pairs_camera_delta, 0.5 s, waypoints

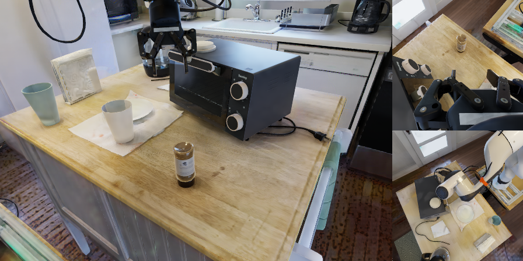R -62 -142 587, 10 99 -3, -99 10 -9, 72. Camera 405, -4 -84 -54

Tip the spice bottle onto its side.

position x=-3 y=+120 z=-40 rotation rx=-10.7 ry=-15.8 rz=-14.1 grip=+1
